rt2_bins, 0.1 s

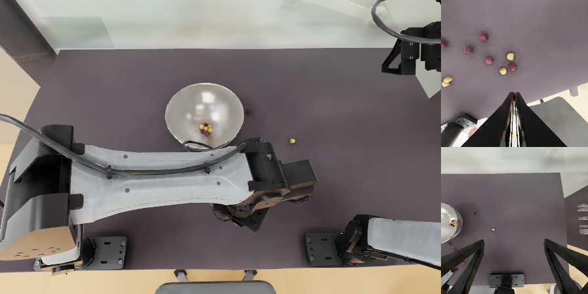R 279 -357 310, 47 0 -88, 0 -100 0, 98. L 74 -41 75, -2 8 -100, -53 -84 -6, 7. Camera -33 -2 617, 45 -2 -89, -2 -100 1

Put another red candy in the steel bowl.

0 128 128 128 128 128 128 0 131 128 131 127 128 128 242
